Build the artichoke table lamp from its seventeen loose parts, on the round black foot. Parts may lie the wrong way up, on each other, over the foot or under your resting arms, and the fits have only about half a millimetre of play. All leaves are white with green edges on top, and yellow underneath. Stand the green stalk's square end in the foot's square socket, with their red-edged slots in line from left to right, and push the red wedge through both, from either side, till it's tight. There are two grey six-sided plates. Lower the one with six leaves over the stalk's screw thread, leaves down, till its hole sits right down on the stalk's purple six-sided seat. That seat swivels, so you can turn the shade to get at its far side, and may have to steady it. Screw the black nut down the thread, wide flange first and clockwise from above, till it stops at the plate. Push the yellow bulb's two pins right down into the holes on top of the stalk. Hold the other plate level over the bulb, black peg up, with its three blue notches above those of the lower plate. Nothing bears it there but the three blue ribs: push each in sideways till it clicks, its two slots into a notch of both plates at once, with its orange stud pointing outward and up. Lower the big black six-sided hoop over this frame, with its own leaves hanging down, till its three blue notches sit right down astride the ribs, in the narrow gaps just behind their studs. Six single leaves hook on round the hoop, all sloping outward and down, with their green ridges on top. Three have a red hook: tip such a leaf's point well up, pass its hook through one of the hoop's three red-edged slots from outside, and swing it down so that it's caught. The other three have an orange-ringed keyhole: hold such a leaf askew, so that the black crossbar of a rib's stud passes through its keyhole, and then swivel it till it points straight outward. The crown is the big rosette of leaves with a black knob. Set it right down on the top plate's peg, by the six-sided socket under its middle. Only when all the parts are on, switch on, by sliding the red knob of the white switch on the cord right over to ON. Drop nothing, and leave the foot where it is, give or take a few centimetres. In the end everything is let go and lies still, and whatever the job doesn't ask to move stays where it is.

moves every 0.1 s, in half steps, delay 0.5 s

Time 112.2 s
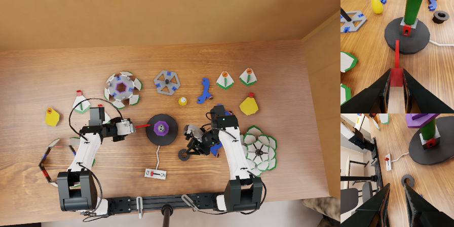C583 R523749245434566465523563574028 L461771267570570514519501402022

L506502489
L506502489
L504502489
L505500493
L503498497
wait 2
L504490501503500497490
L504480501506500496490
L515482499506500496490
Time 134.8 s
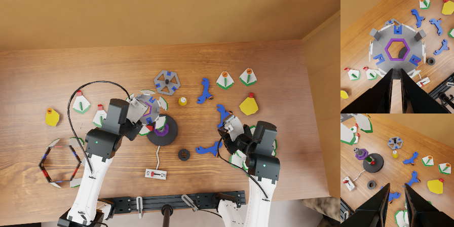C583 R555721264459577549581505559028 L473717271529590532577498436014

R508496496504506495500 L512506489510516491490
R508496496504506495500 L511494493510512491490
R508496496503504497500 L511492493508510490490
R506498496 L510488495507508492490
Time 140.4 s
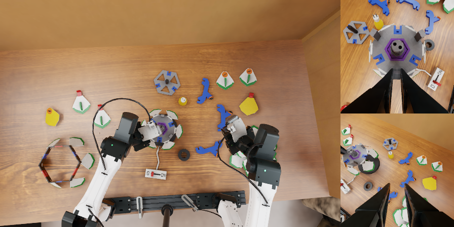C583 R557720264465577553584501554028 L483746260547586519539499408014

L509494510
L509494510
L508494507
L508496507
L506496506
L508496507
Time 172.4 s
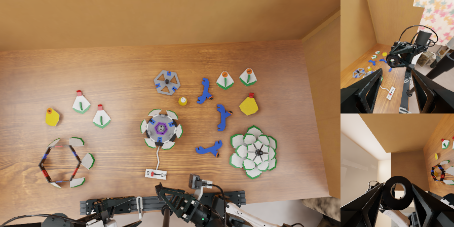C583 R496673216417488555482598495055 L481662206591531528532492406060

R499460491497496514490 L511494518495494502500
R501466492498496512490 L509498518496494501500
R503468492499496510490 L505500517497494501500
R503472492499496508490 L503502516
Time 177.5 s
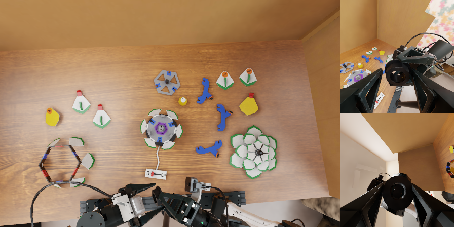C583 R495666215420479556468594490055 L495665214589532531541470414060

R503482492 L500506500
R501482492 L500506500
R503482492 L500506500
R503482492 L499506502
R503482492 L499506502
R501482492 L499506502
R503482492 L500506500
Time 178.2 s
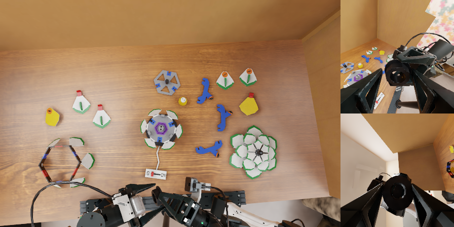C583 R495666215420479556468594490055 L495665214589532532541471414060

R503482492 L500506500
R501482492 L499506502
R503482492 L501506503
R503482492 L501506503
R503482492 L499506502
R503482492 L500506500
R503482492 L500506500
R502482494 L499506502
R502486494 L499508502
R502488494 L499508502
R502490494 L501508503499500502460
R502490494 L501508504499500502460
R502488494 L499508504499500502460
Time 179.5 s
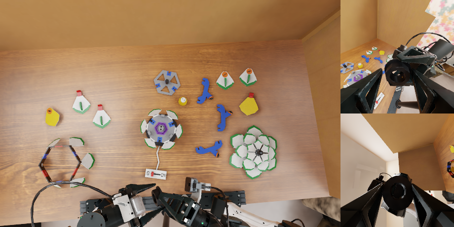C583 R495665215420479556468594490055 L495665213589532531541471414060

R502488494 L499508504499500502460
R502488494 L501508504499500502460
R502488494 L501510504
R502488494 L499508504
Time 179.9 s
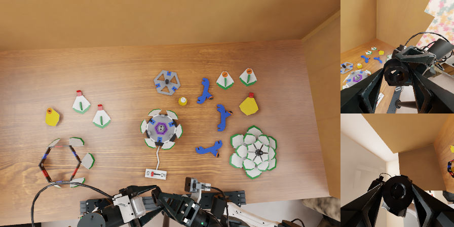C583 R495665215420479556468594489055 L496665213590532531540470413055

R502490494 L499510504
R504490495 L501510504
R504490495 L501510504
R502492494 L500510506
R502492494 L501510504
R501492496 L501510504
R501492496 L499510504
R501492496 L499510504
R502492494 L501510504
R502492494 L500510506
R501492496 L500510506
R501494496 L499510504
R501494496 L499510504
R501494496 L499510504
R499494496 L500510506
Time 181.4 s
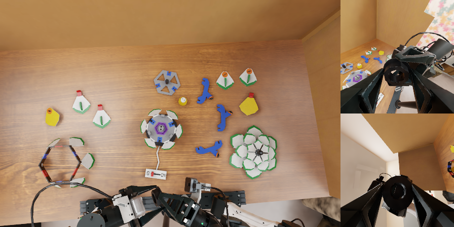C583 R495665215420479556468594489055 L496665213590532531540470413055

R501494496 L500510506
R501494496 L501510504
R499494496 L499510504
R499494496 L499510504
R499494496 L501510504
R501494496 L497512508497498503514
R501494496 L494514506494498504500
R499494496 L494512506497498503505
R497506501 L495508502497498503494
R497506501 L494510504
R498506499 L494510506
R500506500 L494508506
R500506500 L495508507
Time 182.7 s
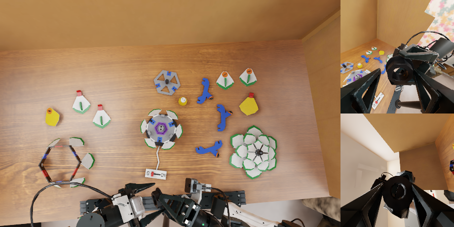C583 R495663214420477555466594489055 L495665213590532531540470414065

R497506501 L494506506
R497508501 L492504506496496505500
R497506501 L487500506492496506500
R499506502 L485490507492494506500
R499506502 L487488508495496502500
R502504501 L490486509
R502506501 L494480504505496498500
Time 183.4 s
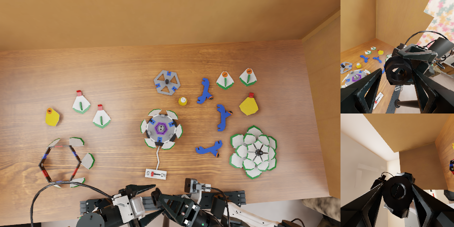C583 R495663214419478555466594489055 L495666212590533529540469414062

R502506501 L497474501510496497500
R500508500 L497476503510496497500
R499510502 L496480505508496496500
R499512502 L496482505507496498500
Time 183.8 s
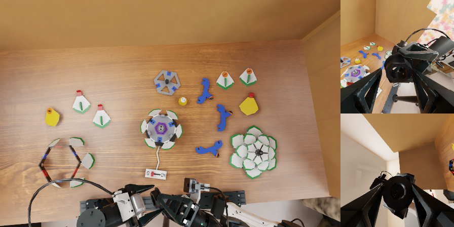C583 R494664215419478555467594489055 L494666212589537527540465415062

R499512502 L497484503507496498500
R499512502 L497482503507496498500
R499512502 L494484504507496498500
R499512502 L494484506505496498500
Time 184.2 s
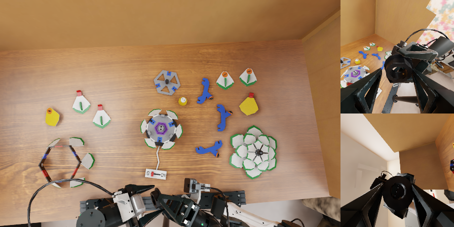C583 R495663214419477555466593489055 L495665212589537527540465415062

R499512502 L494484504505496498500
R499512502 L497484503505496498500
R499512502 L497484503505496498500
R497512501 L496484505505496498500
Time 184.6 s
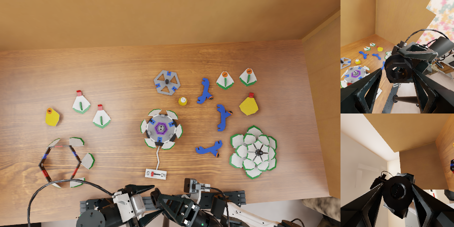C583 R495663214419477555466593489055 L495665212589537528540466415062

R497512503 L494486504505496498500
R497512503 L494486504505496498500
R497512503 L496486505505496498500
R497512503 L496486505505496498500
R497512503 L496488505505496498500
R497512503 L495488507
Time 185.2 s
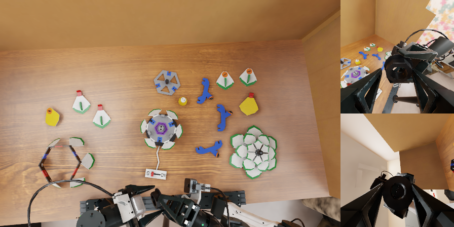C583 R495663214419477554466593489055 L495665212589536527540466415062

R497512503 L497488508
R497512503 L497490508
R497510503 L495490507
R497510503 L496488505
R497510503 L497490508
R497508503 L497490508
R497506501 L496490505
R497504501 L497490503
R497504501 L497490503
R497504501 L496486501496500501500
R497504501 L494482498490500505500
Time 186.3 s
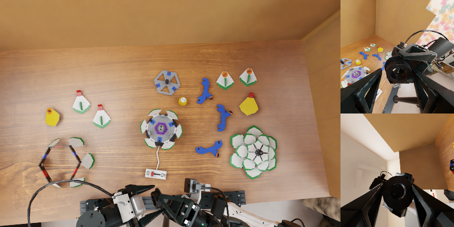C583 R495663214419477554466593489055 L495665212589536528541467415062

R499504502 L492478497493500502500
L499482497
L499488496
L499490496
L499490496
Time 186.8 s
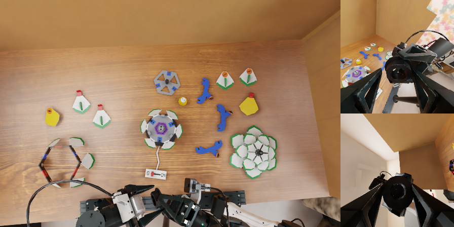C583 R495664214419477554467594489055 L494664212588539528542465416062

L499490496
L498490495
L498490495
L499492496
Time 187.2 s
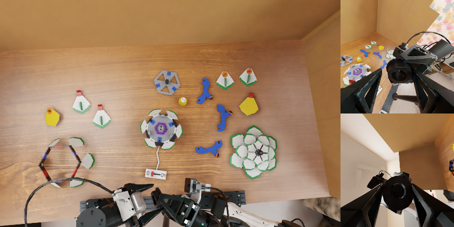C583 R495664214419478555467594489055 L494664213587540528543465417062

L500492494
L500492494
L500492494
L498492493
L498492493
L500492494
L499492496
L499494496
L498494495
L498494495
L498494495
L499494496
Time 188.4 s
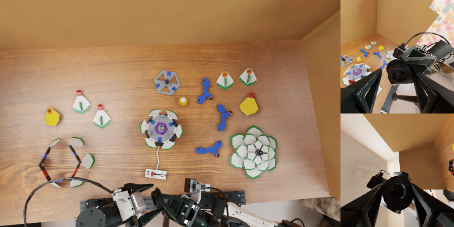C583 R495664214419478555467594489055 L494663213587540528543464417062

L499494496
L499494496
L499494496
L499494496
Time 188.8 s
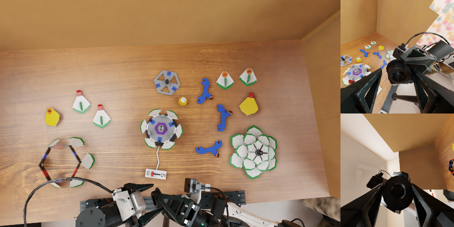C583 R495664214419478555467594489055 L494663213587540528543464417062

L499496496
L499498496
hold
hold
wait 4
